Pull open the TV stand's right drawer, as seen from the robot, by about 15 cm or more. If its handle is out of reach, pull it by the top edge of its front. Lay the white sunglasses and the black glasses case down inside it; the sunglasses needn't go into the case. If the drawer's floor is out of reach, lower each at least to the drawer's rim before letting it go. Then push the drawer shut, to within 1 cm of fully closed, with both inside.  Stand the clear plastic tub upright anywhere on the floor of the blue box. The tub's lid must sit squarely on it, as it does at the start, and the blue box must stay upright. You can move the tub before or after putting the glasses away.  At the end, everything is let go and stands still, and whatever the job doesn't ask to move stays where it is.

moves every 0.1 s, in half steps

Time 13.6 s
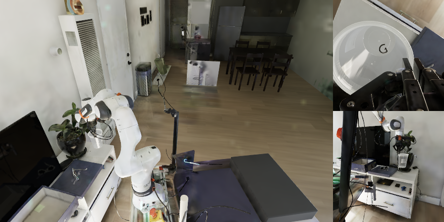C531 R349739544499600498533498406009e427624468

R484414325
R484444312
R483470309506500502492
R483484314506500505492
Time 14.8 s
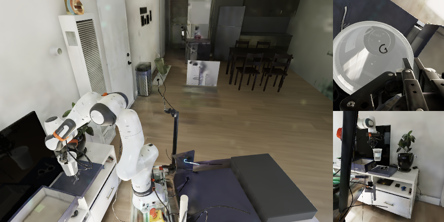C531 R331732465498600498533499406009e432608437

R468490338507502510492
R464492340509500511492
R461492343509500511492
R460494342509500511492
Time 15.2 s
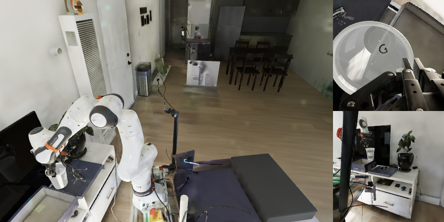C531 R325731437496600498533499405009e431607432

R456506344509500511492
R450518345506500512492
R448552371505500511492
R451582395503500510492
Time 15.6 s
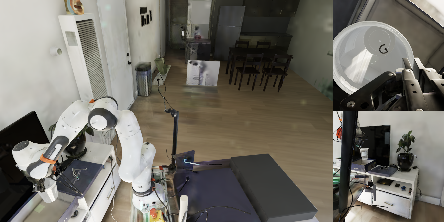C531 R321734411493600502532504405009e426609428

R459614438501500508492
R465636467500500507492
R471640489498498506492
R474638498498498506492
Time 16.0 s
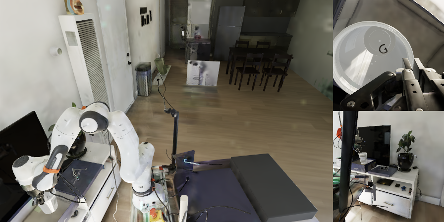C531 R319752405493600502532504405009e414617431

R475614497500498507492
R476590495501498508492
R476560492501498508492
R479538492501496508492
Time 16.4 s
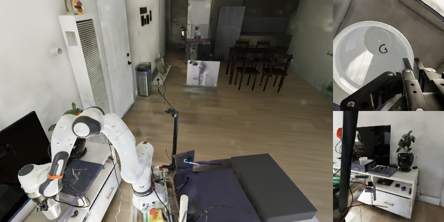C531 R319767405494600501531503405009e405624433

R480524493501496508492
R481518496503496510492
R482512497503496510492
R484506495501496508492
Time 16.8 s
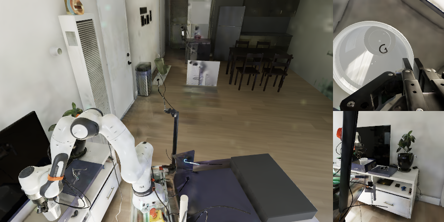C531 R318769405494600501531503405009e403626433

R486502495501496508492
R485500497501496508492
R486500495501496508522
R486500495501496508522
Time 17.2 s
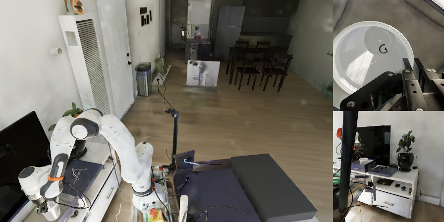C531 R317770405492600501532504405014e403627432

R491500496502498507521
R497500498502498504511
hold
hold
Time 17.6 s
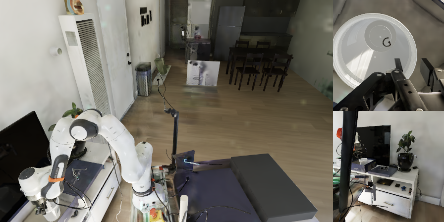C531 R316770404490599502533505406031e402627431

hold
hold
hold
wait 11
R502460504500504500505
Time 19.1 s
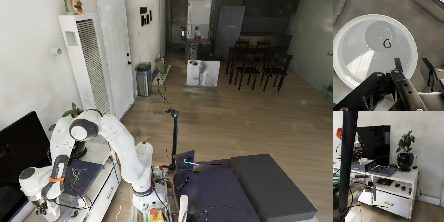C531 R316770404490599502533505406031e403626431

R507422508498506499505
R540424534496532499500
R577440564495554496500
R609468585495572494500
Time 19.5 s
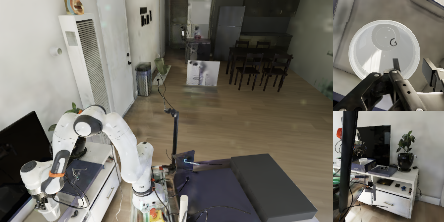C531 R317762408488599501521504402036e408621432

R623486593492580494500
R623492593491584496500
R620492593490586497500
R616490592491588499500
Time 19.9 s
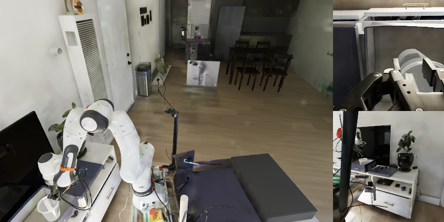C531 R334762422492600501479500402036e418614433

R613490590493588500500
R611490589493588500500
R611490589493588500500
R609490587490588500500
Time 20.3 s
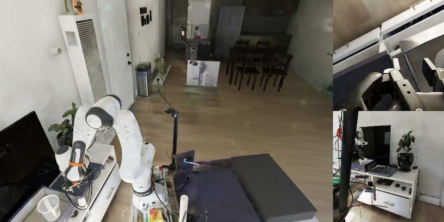C531 R350762436494600500438496421036e427609433

R608490589492586501500
R604510591492586501500
R600530593492586501500
R584574589493578502500
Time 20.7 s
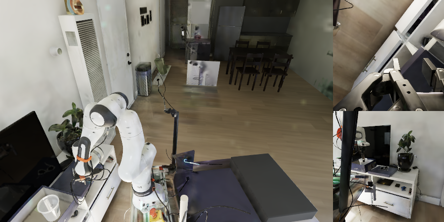C531 R366763450493600499410493456036e433607434

R566612586493570502500
R543650573495558504500
R526680563494548501500
R512698558494542501500
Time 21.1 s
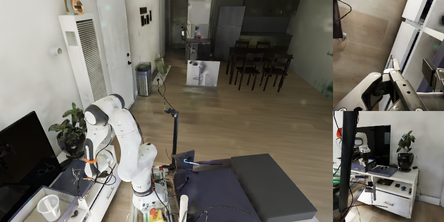C531 R377780463489599501401489489036e421616447

R501708560496538502500
R496714564496536502500
R496718566498534503500
R486718564498532506500
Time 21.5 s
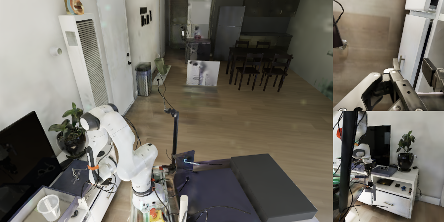C531 R379805471488599502401488506036e406640464

R476718559499530509500
R449712549499522514500
R426708540501516518500
R408690527501510523500
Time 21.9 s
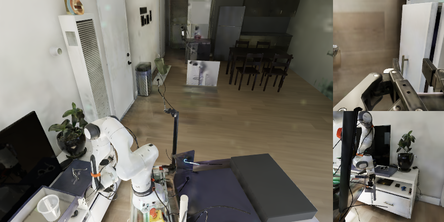C531 R376827478484599503403483516036e401664475

R401676520502504524500
R407654516502502524500
R413640518503500522500
R428616517503500520500
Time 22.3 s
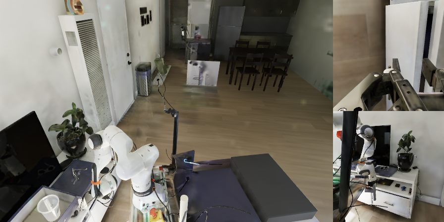C531 R362849480472596505406472519036e401689477

R441596516504500515500
R462570514503498512500
R476548509502498507500
R486534505e511542498
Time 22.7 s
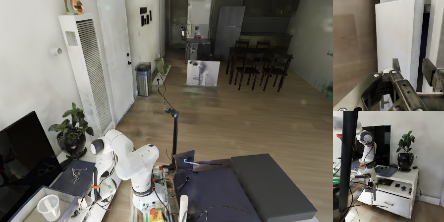C531 R357856481468594506407467519036e403699477

R493526502
R496522499
R498520499
R500520497
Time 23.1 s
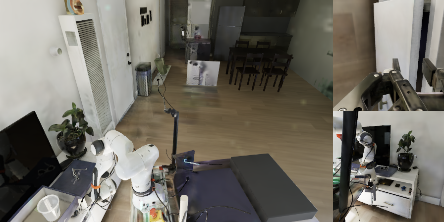C531 R356858482467594507408466519036e403701477

R500516497
R500510500
hold
hold
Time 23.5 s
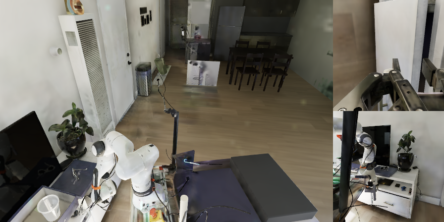C531 R356860482467594507408466518036e404703477

hold
R500496497
R502496497
R502496497
R502498497
R502498497
R502498497
R502496497
R496502499500500500500
R489506502500500503500
R480510503
R476516505501500506500
